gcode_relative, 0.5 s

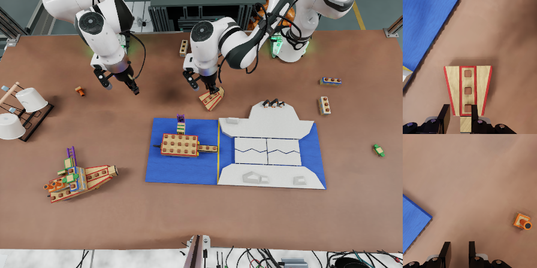R 347 -288 176, 1 0 -100, -79 -62 -1, 25. L 324 55 140, -5 8 -100, -85 -53 0, 29. Camera 826 30 936, -33 -2 -94, 0 100 -2

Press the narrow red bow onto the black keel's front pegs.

T1 G91 G1 X-0.3 Y0.3 Z0.3 A0.0 B0.0 C0.0 S25.0
T2 G91 G1 X0.0 Y-0.7 Z-0.5 A0.0 B0.0 C0.0 S29.3
